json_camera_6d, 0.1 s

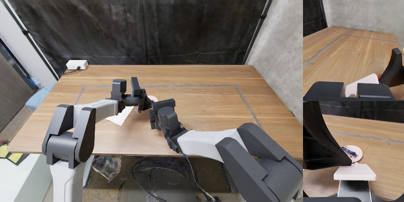R 42 89 709, -20 -39 90, 97 -20 13, 63. L 11 26 720, 95 -3 30, 23 68 -69, 0. Camera 637, -2 -68 -73
{"right": {"position": [0.042, 0.089, 0.709], "rotation": [-0.128, -0.900, -0.416, 0.972, -0.198, 0.129], "gripper": 0.063}, "left": {"position": [0.011, 0.026, 0.720], "rotation": [0.184, -0.732, -0.656, 0.233, 0.681, -0.694], "gripper": 0.000}}

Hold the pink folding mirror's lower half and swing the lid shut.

{"right": {"position": [0.042, 0.088, 0.707], "rotation": [-0.130, -0.925, -0.358, 0.972, -0.190, 0.139], "gripper": 0.058}, "left": {"position": [0.015, 0.049, 0.718], "rotation": [0.180, -0.722, -0.668, 0.188, 0.692, -0.697], "gripper": 0.000}}
